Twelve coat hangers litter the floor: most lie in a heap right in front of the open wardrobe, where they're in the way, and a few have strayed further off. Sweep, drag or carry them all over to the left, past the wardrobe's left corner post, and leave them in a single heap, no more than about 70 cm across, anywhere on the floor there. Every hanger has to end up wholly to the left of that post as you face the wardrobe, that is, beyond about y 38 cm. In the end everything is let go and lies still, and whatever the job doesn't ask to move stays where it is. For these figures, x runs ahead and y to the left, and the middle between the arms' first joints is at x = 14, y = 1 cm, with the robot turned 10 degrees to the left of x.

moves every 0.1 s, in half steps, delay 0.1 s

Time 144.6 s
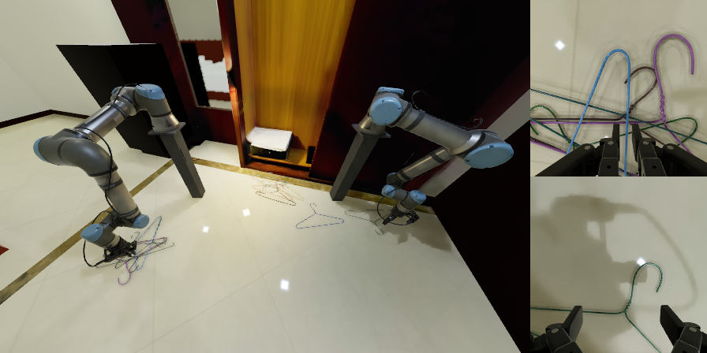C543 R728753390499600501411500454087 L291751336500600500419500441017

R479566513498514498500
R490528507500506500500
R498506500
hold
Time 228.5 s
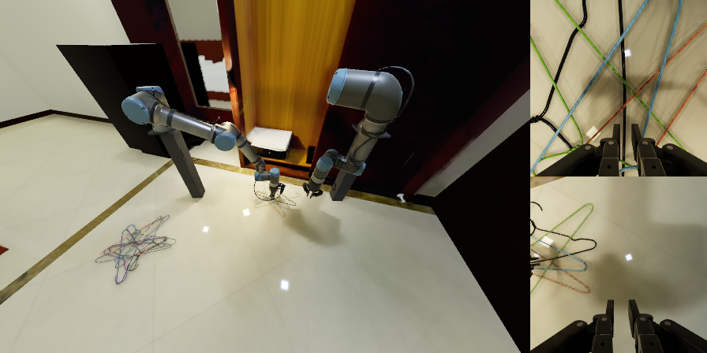C543 R579698409497599510584508446020 L520762457499600500463500407016

L498506502
L500506502
L498506500
L498504500
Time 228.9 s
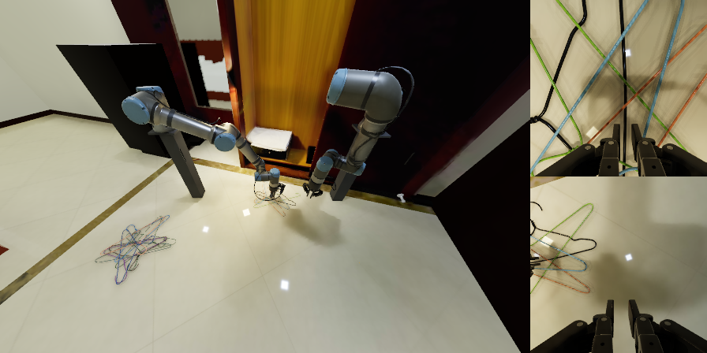C543 R579698409497599510584508446020 L520763457499600500463500407016

L498504500
L500504500
L500506500
L498506500
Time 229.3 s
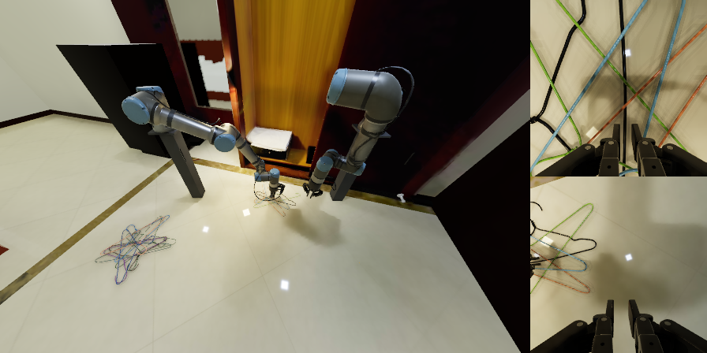C543 R579698409497599510584508446020 L520764457499600500463500407016

L498506500
L498506500
L498506502
L498504502
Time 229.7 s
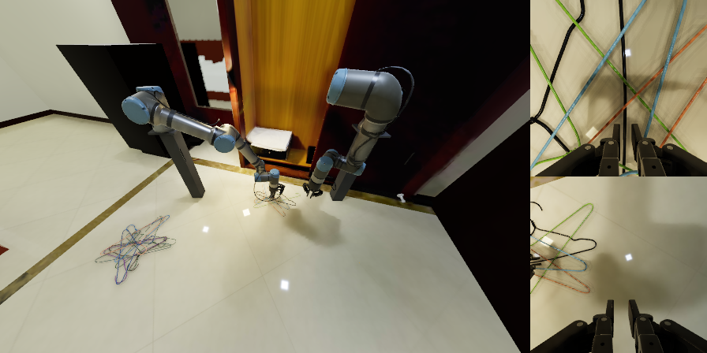C543 R579698409497599510584508446020 L520765457499600500463500407016

L498504502
L500506500
L498506500
L498506500
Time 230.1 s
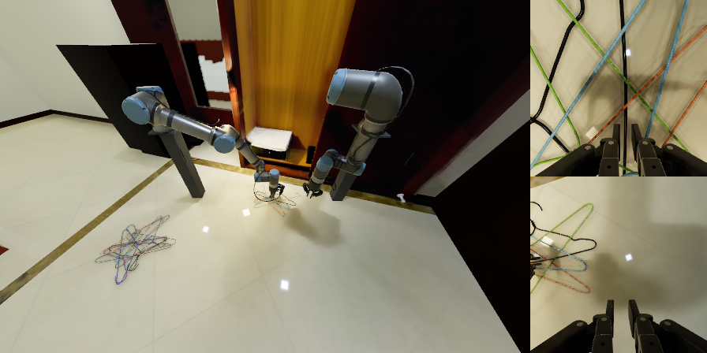C543 R579698409497599510584508446020 L520766457499600500463500407016

L496506500
L498504500
L498504500
L500504502
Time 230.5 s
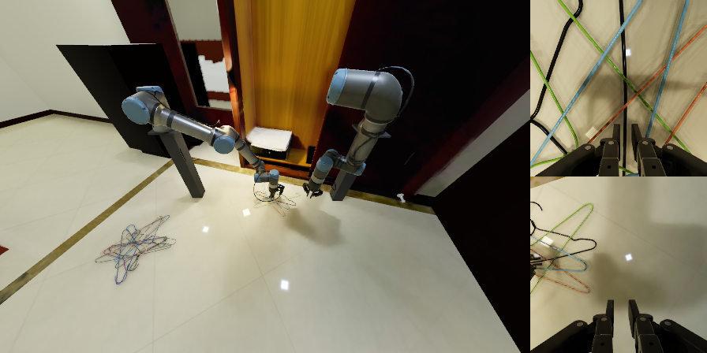C543 R579698409497599510584508446020 L519767457499600500463500407016

L500506502
L500506500
L500506500
L500504500
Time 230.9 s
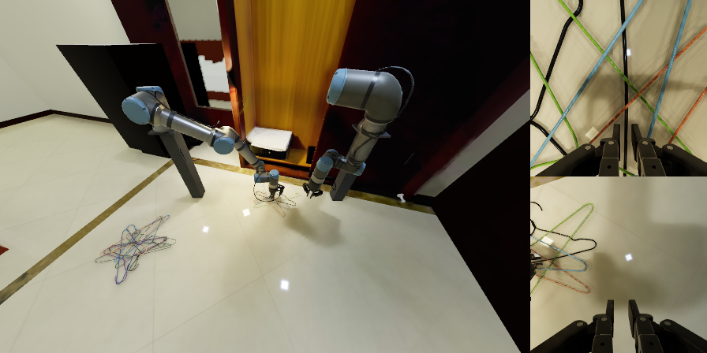C543 R579698409497599510584508446020 L519768457499600500463500407016

hold
hold
L500502498
hold
L500502500
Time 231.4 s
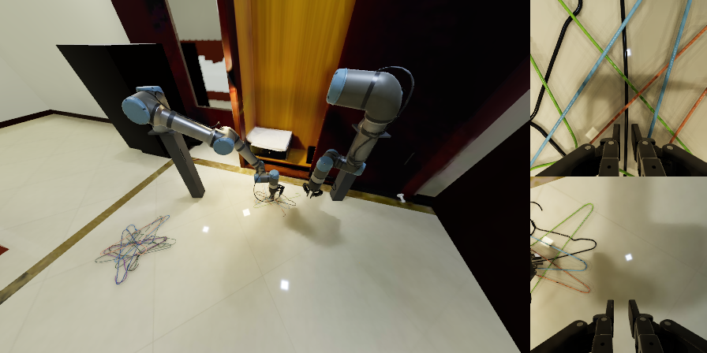C543 R579698409497599510584508446020 L519768457499600500463500407016

L498502500
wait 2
L500502500
hold
L500502500
hold
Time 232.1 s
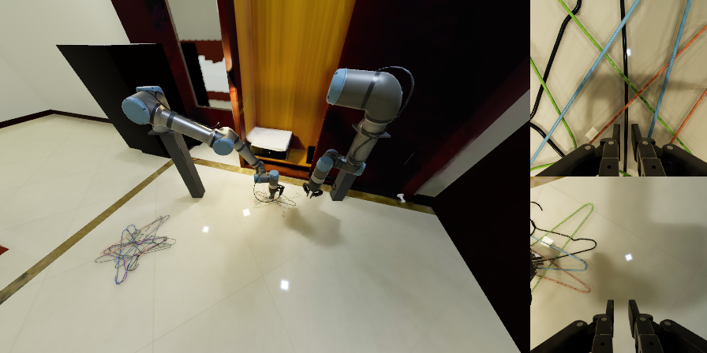C543 R579698409497599510584508446020 L519769457499600500463500407016

L500502500
hold
L500500500
L500500500
L500498500
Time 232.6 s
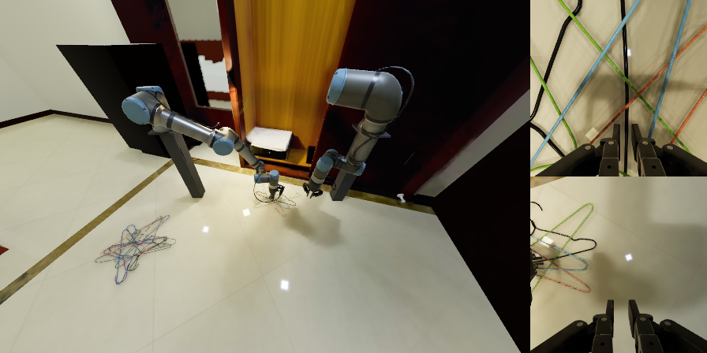C543 R579698409497599510584508446020 L519769457500600500463500407016

L500496500
hold
L502496500
L504496500
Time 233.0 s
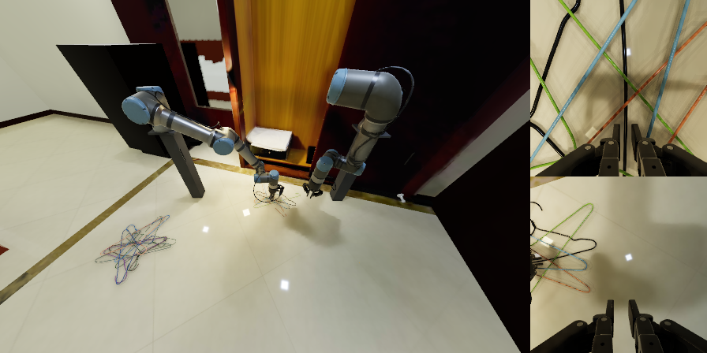C543 R579698409497599510584508446020 L519769457499600500463500407016

L504496500
L504498500
hold
L500500500
L494504498
L496502498
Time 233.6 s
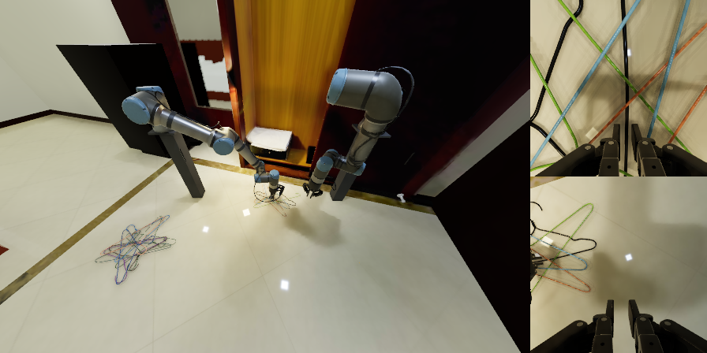C543 R579698409497599510584508446020 L519768457499600500463500407016

hold
hold
hold
L500500500500498500483
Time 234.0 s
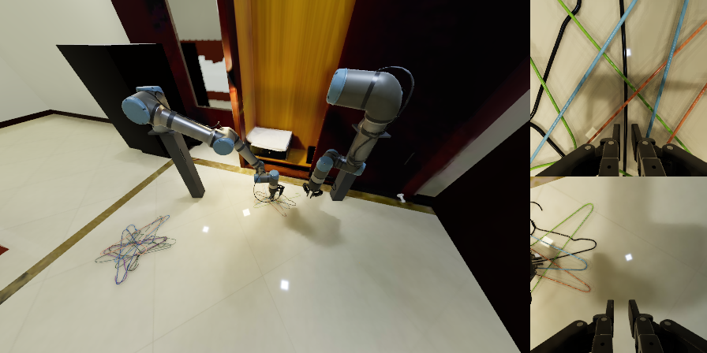C543 R579698409497599510584508446020 L519768457499600500463500407016

L500500500500498500483
L500500500500498500484
hold
hold
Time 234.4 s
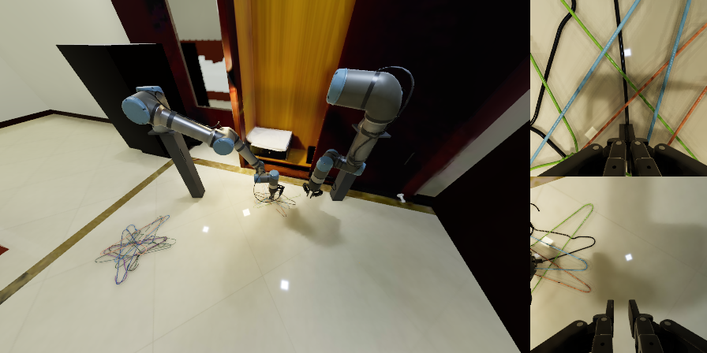C543 R579698409497599510584508446020 L519768457499600500464500407003

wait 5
L496480494
L491462486
L486448475
L486450471
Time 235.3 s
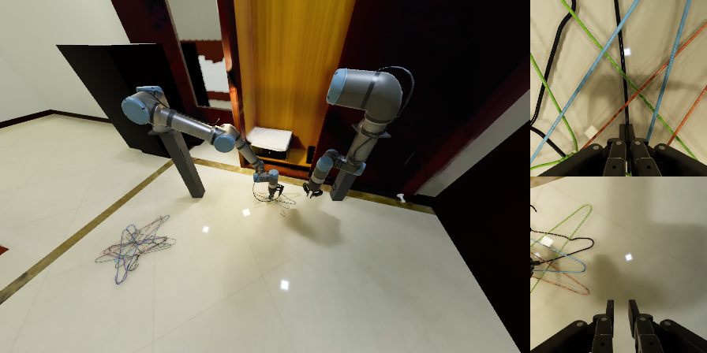C543 R579698409497599510584508446020 L518765456499600500464500407003

L489470479
L497486490
hold
hold
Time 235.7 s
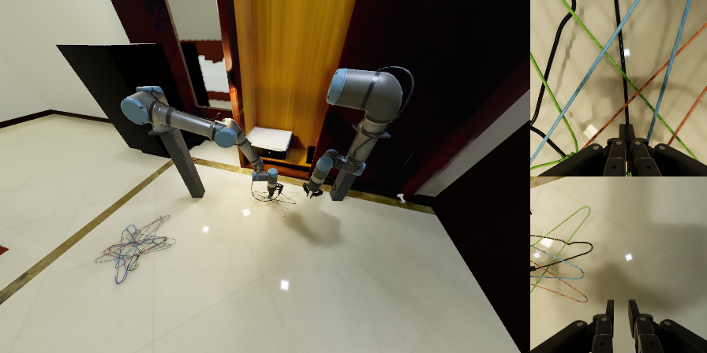C543 R579698409497599510584508446020 L516759452499600500464500407003

hold
L498502492500502500497
L490502467500506500497
L480502429500514500497
L465502386500520500497
L453500351500526498497
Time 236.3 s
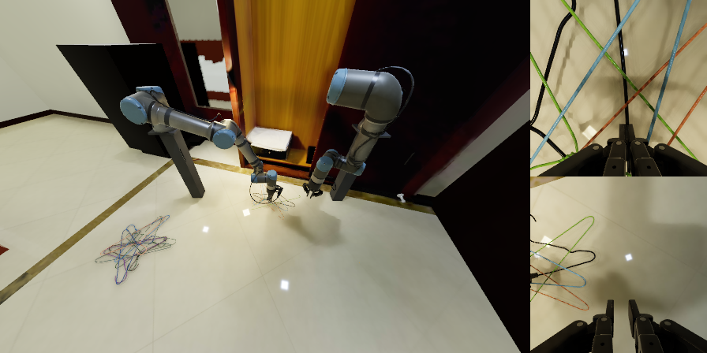C543 R579698409497599510584508446020 L514760445499600500460500409003

L437498319500530498497
L414498295500536500497
L389498276500542500497
L358498266500546500497
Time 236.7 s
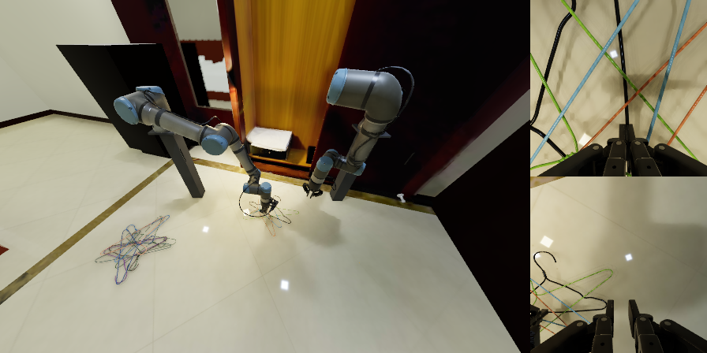C543 R579698409497599510584508446020 L501760412500600500442500418003

L330496262500550498497
L298494264500554500497
L363496350500536500497
L343496359500536500497
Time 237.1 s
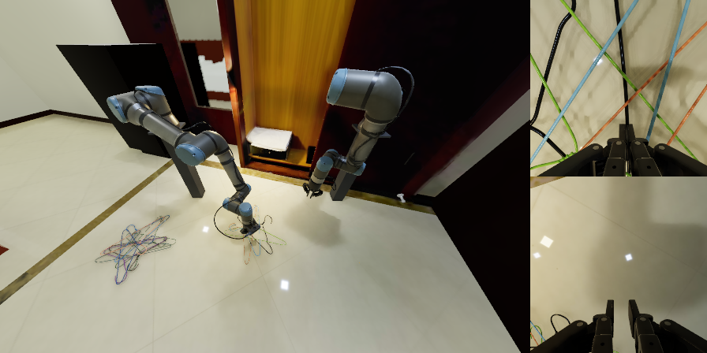C543 R579698409497599510584508446020 L470760371500600500420500440003

L309496355500542500497
L324496370500538500497
L313494389500538500497
L281492395498544498497
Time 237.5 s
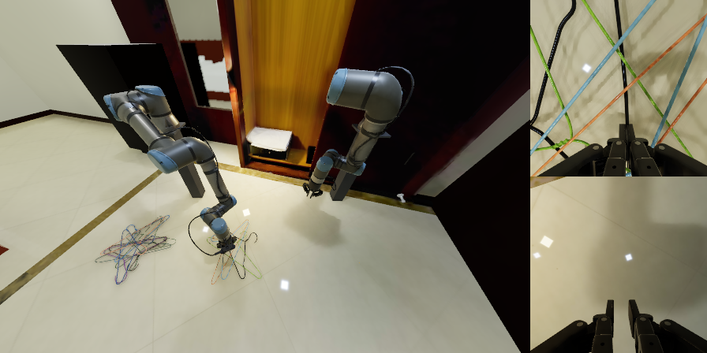C543 R579698409497599510584508446020 L441760349499600501409500459003

L300492406498540498497
L295494428500540500497
L268492442500542500497
L289492448500540500497
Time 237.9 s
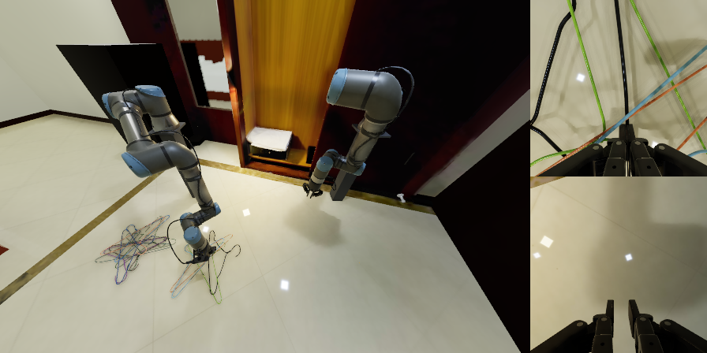C543 R579698409497599510584508446020 L403759333500600500401500483003

L292492472498538500497
L275490489500542500497
L295490492500538500497
L308490511500536500497
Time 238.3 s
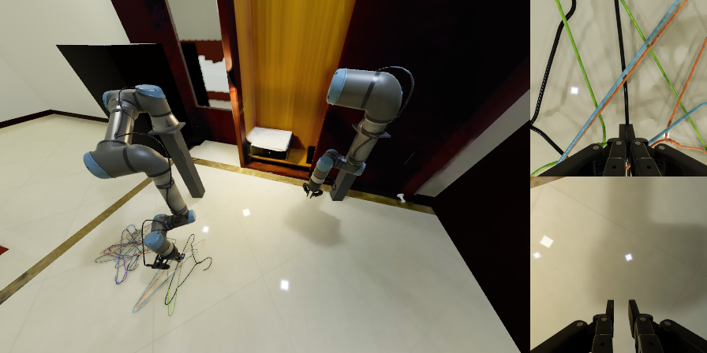C543 R579698409497599510584508446020 L361758328500600500401500510003

L299490530498538500497
L227488554500554500497
L252488571500550500497
L282488581500546500497
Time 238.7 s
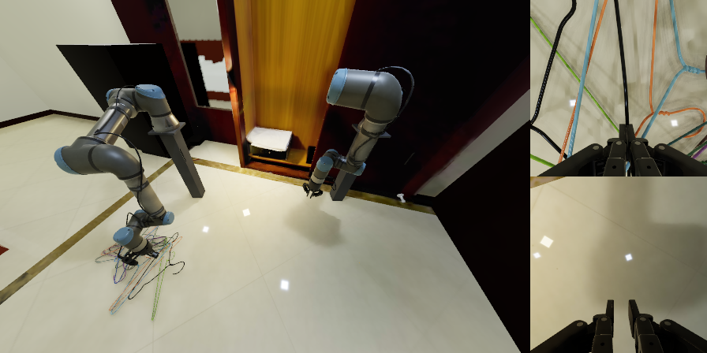C543 R579698409497599510584508446020 L322757335500600501406499535003

L311486587498540500497
L341488586498536500497
L369488580500530500497
L400492568500524500497
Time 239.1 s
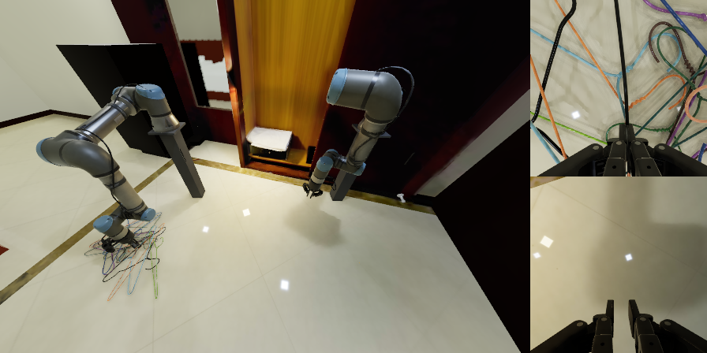C543 R579698409497599510584508446020 L289755351500600500418500557003

L427492550500518500497
L458494531498510500497
L481496511
L496498502
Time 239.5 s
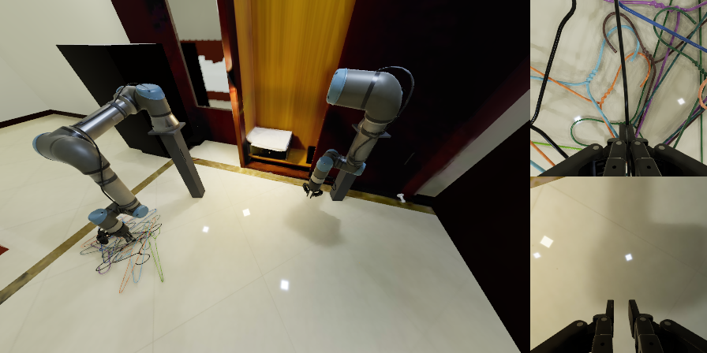C543 R579698409497599510584508446020 L276754360500600500425500566003

L500498496
hold
hold
L491504547
L475510652
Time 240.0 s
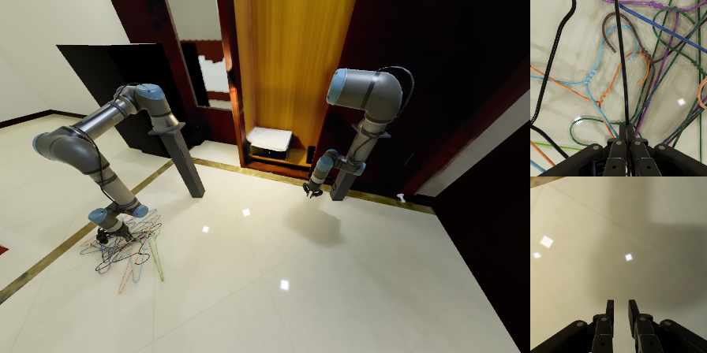C543 R579698409497599510584508446020 L276754360500600500425500566003

L473508746
L486504737
L498500630
L500500538
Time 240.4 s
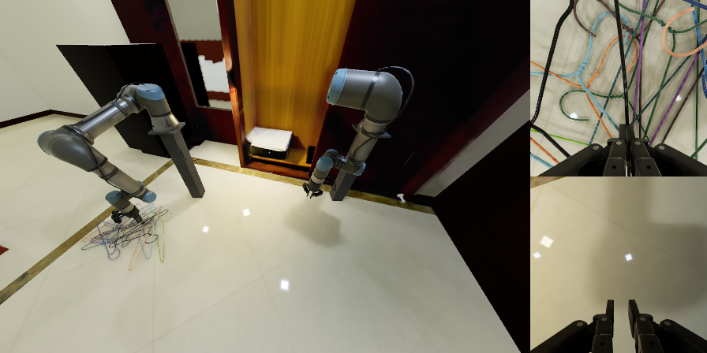C543 R579698409497599510584508446020 L272755395500600500425500566003

L500502504
L502502504
hold
hold
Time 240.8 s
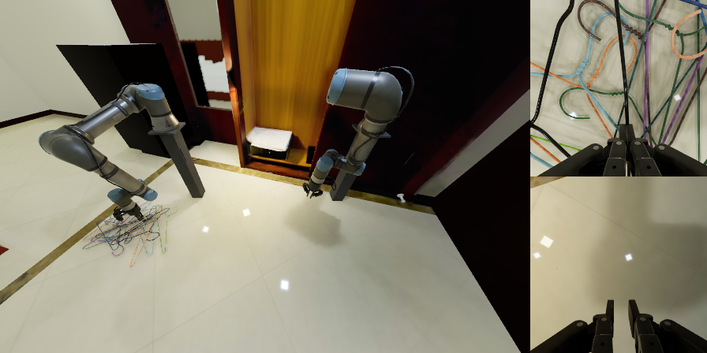C543 R579698409497599510584508446020 L272755397500600500425500566003

hold
hold
hold
hold
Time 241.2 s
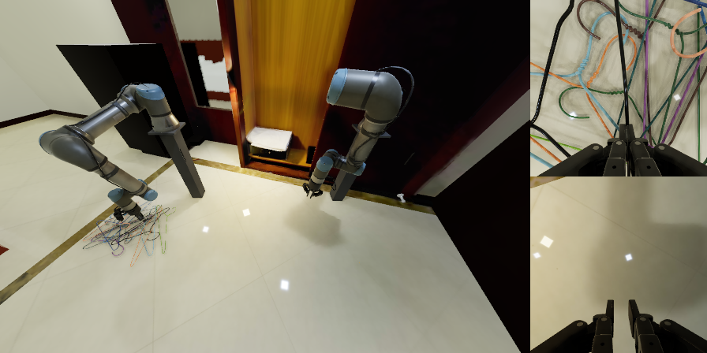C543 R579698409497599510584508446020 L273755397500600500425500566003

hold
L500508500
L500524500
L500532500
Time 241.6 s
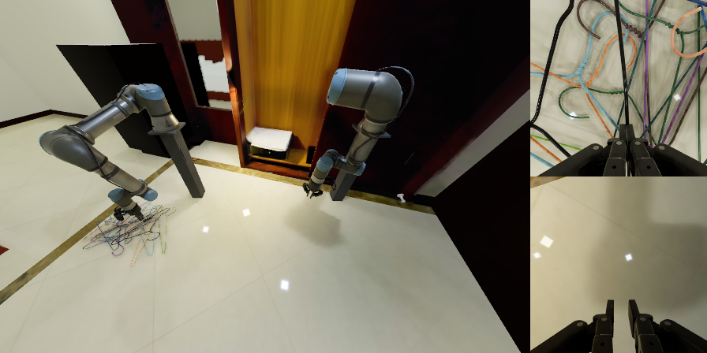C543 R579698409497599510584508446020 L273756397500600500425500566003

L500522500
L500508500
hold
hold
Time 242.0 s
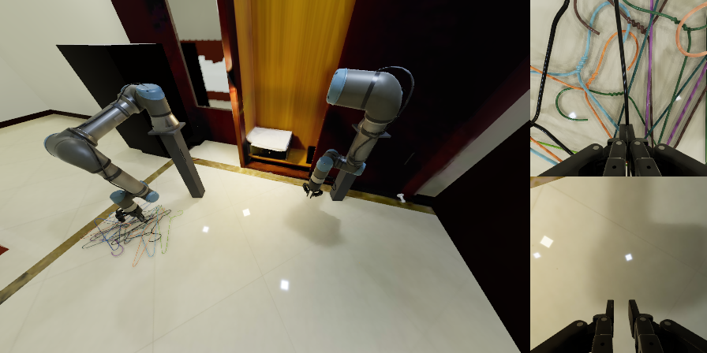C543 R579698409497599510584508446020 L273759397500600500425500566003

hold
L500498500500500500523
L500494500500500500523
L500474500500500500523
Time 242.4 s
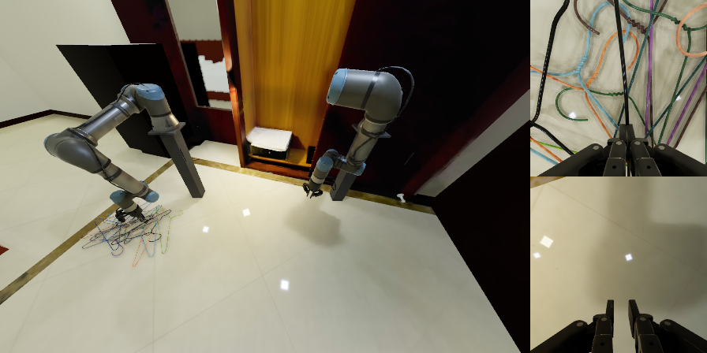C543 R579698409497599510584508446020 L273759397500600500425500566009

L498452498500500500510
L498414496
L500388498
L502370502
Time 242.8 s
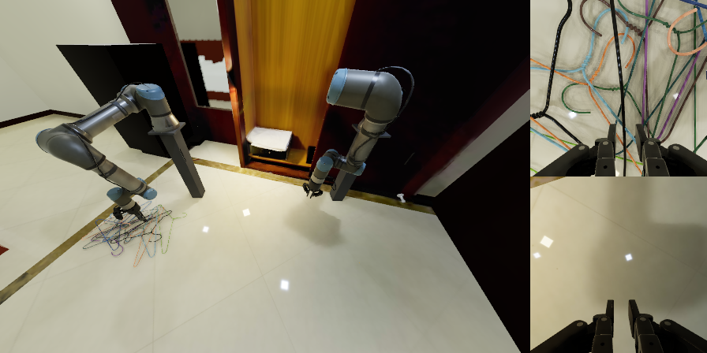C543 R579698409497599510584508446020 L273749398500600500425500566026

L504370502
L504372504
L506372504
L506372506
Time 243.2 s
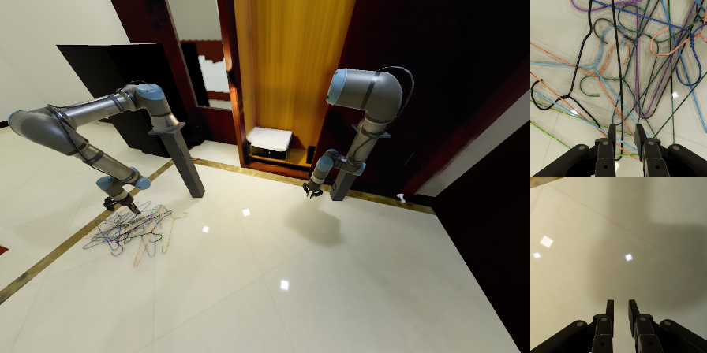C543 R579698409497599510584508446020 L274727399500600500425500566026

L506372506
L506370506
L508372508
L504416504
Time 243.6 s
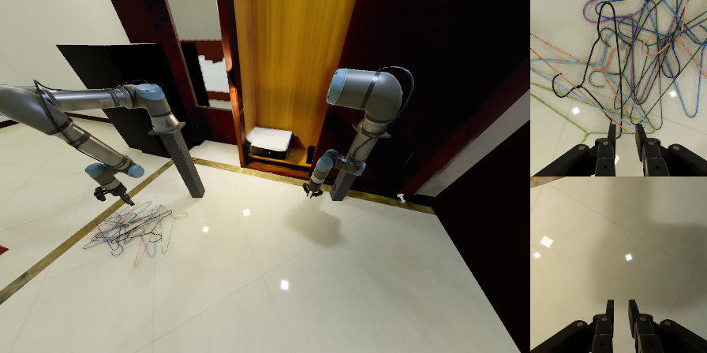C543 R579698409497599510584508446020 L276704401500600500425500566026

L502462500
hold
hold
hold
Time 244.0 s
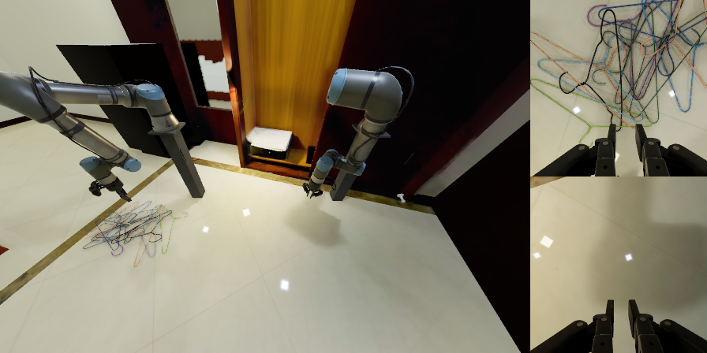C543 R579698409497599510584508446020 L276697402500600500425500566026

L507514488500494500500
L530554460500480500500
L568612428500456500500
L609664411500436500500
L643700417500422500500
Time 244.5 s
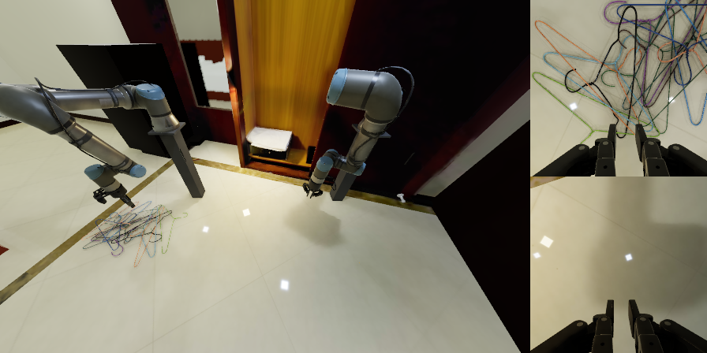C543 R579698409497599510584508446020 L283709393500600500415500552026

L663716440500416500500
L665712474500416500500
L648690503500424500500
L616652525502440500500
